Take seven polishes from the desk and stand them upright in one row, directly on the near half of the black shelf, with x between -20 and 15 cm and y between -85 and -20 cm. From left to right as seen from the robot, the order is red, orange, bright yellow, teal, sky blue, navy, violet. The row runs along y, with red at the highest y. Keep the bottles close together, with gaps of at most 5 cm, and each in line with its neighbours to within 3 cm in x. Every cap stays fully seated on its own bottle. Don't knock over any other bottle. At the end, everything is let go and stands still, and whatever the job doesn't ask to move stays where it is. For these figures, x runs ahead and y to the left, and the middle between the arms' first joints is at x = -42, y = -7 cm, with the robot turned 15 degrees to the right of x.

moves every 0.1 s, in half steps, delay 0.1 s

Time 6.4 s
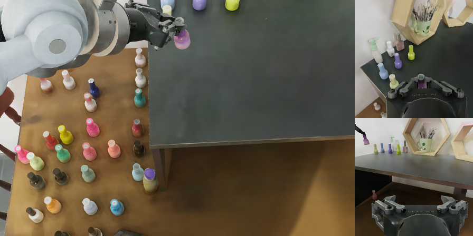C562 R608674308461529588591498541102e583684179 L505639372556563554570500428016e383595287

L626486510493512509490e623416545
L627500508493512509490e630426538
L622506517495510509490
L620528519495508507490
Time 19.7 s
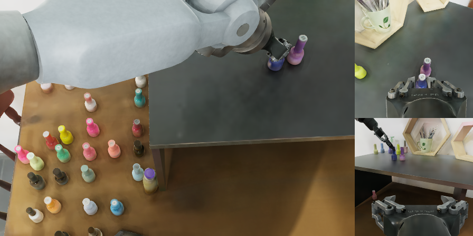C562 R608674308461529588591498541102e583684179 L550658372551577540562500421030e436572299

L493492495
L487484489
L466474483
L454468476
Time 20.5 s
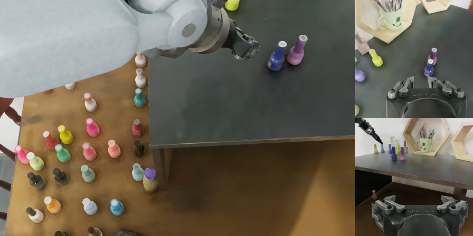C562 R608674308461529588591498541102e583684179 L531649367552574542562501422032e416567290

L376508459507502489500
L380514459507504489500
L380526463507502487500
L382532467507502487500
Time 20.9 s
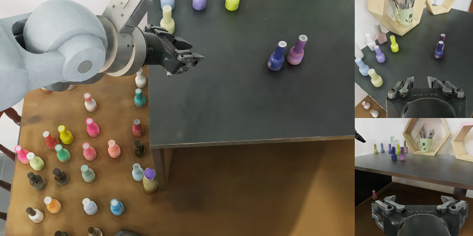C562 R608674308461529588591498541102e583684179 L505649362559566547562501421032e389572278

L386548466505502489500
L389554470505502491500e398594423
L395566470501502494500e415596426
L401574471
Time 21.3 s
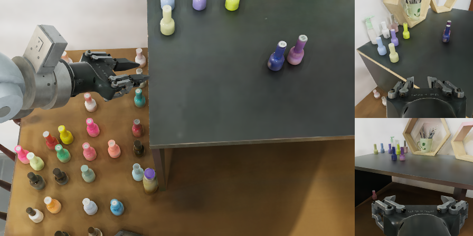C562 R608674308461529588591498541102e583684179 L481659358563559550561501421032e367588262

L412584466
L418592461496500502500
L433600448492500505500
L442598441493502507500e473566442
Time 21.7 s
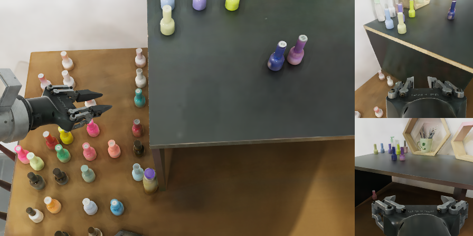C562 R608674308461529588591498541102e583684179 L462676351563561549561501421032e357602249

L459596424491502509500e476568440
L468592417491500509500
L487586407493502507500
L491588400491502507500
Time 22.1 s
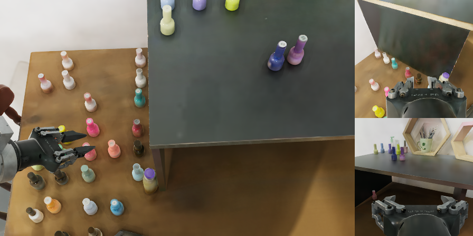C562 R608674308461529588591498541102e583684179 L452696337558567546561501420032e353614236

L501584400493502507500
L505578405494500505500
L510568419
L512558439
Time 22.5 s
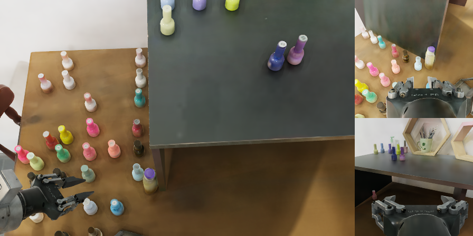C562 R608674308461529588591498541102e583684179 L451713318555572543560501420032e352623225

L509544465
L508536479
L503518492
L499508494
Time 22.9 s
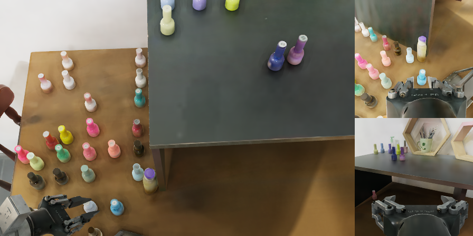C562 R608674308461529588591498541102e583684179 L453721312556572542560500420032e352622225

hold
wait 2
L511514505
L521526508
L531544513
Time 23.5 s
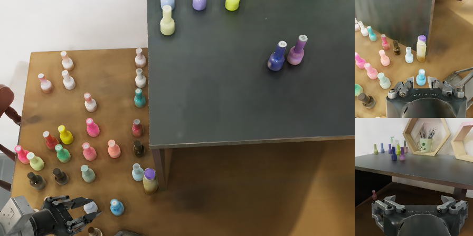C562 R608674308461529588591498541102e583684179 L454723313556571543560500420032e353619232

L538554519
L532548519
L524538518e525512570
L515524515e516514539
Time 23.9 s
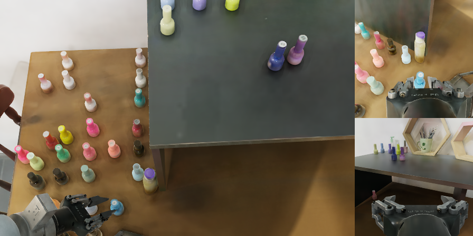C562 R608674308461529588591498541102e583684179 L461732316556572542560500420032e358613257

L511516511
L505506508500500500468
L500502504500500500468
L500498504500500500479
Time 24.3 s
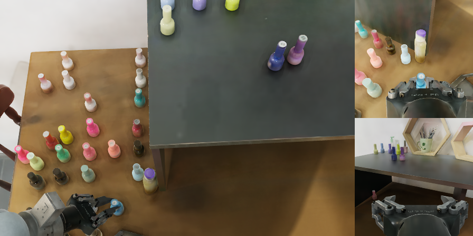C562 R608674308461529588591498541102e583684179 L463735317556572542560500420019e360615262

L500498504500500500485
L500498502500500500485
L500498502500500500485
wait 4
L500486502
L500474502
L502448504
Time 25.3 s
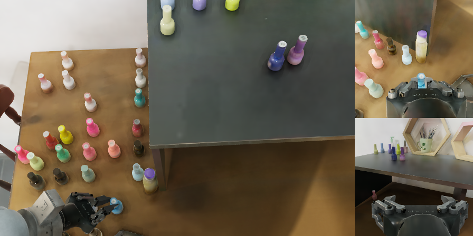C562 R608674308461529588591498541102e583684179 L463733318555572542560500420016e360614261

L502430502
L505402514
L506386518e474512412
L511370529e479520422
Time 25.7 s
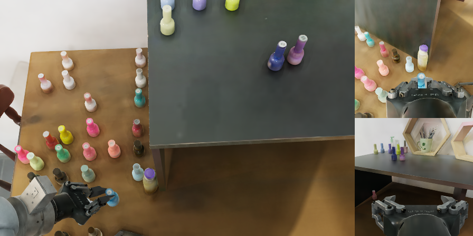C562 R608674308461529588591498541102e583684179 L462718320555573541560500420016e356612250

L511364533
L514362539
L516364543
L520368546
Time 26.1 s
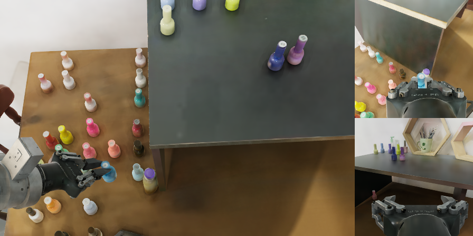C562 R608674308461529588591498541102e583684179 L464692326555573541560499420016e354612241

L521372550
L531376555
L539378557
L552388559
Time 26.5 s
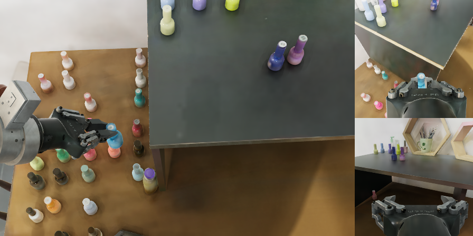C562 R608674308461529588591498541102e583684179 L471666335556572540559498420016e358601249

L562398563
L580416563
L592424564e589402568
L606446560e601412571
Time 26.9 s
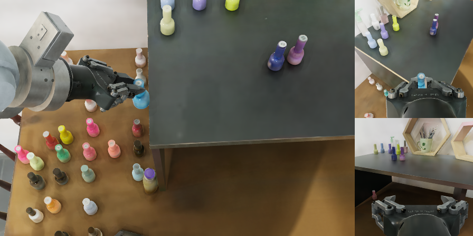C562 R608674308461529588591498541102e583684179 L486647346556572540559499420016e371581262

L610460562
L616484557
L620494557
L620516555
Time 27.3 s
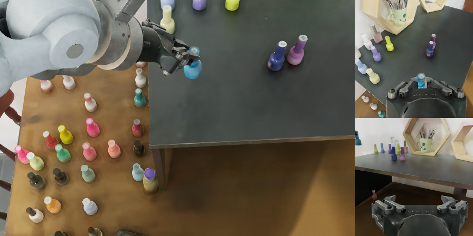C562 R608674308461529588591498541102e583684179 L510641356556572541560500420016e393567277

L620526555e621488565
L599544547e606500554
L578550541
L547554532
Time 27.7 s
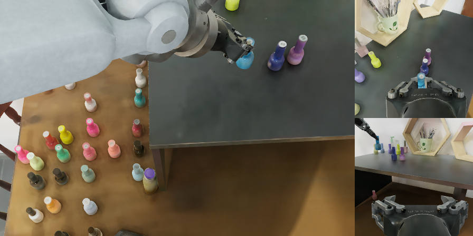C562 R608674308461529588591498541102e583684179 L533647365556572541559500419016e415566289

L534550521
L515540515
L507534509
L499524506
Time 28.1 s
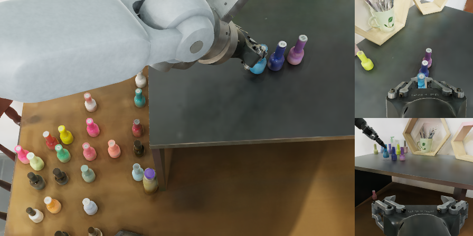C562 R608674308461529588591498541102e583684179 L540656368556572541560499420016e422570295

L498516504
L498508502
L498506502
L496504502
